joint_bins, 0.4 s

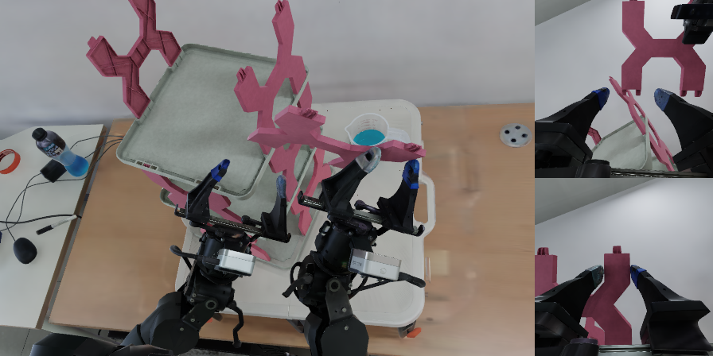R joints 0 0 -14 125 23 -28 35, 274 -196 510, 55 -47 70, 0 -83 -56, 41. L joints -5 -17 41 118 36 23 -3, 282 -15 460, 66 -41 62, 1 -83 -56, 72. Camera -3 -203 993, 44 27 -86, 14 -96 -23

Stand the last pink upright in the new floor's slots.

128 129 129 128 130 128 128 0 128 128 128 128 128 128 128 198
